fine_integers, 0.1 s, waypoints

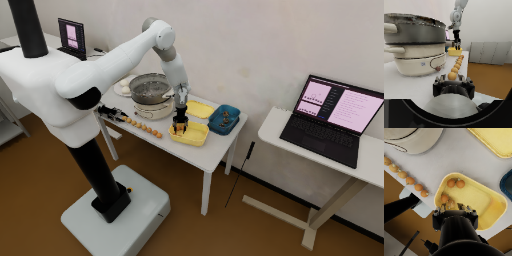R 437 -270 57, -16 -1 -99, 68 -73 -11, 48. L 362 163 19, 33 -89 -31, -94 -34 0, 56. Camera -252 -836 913, 61 42 -68, 57 -82 0
43748,-26955,5660,-28589,-11417,2408,4849,36234,16290,1941,17265,-12075,12558,5555

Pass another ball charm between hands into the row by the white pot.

43001,-26898,3174,-28538,-11369,2489,4940,36044,16953,4978,17259,-12066,12561,5851
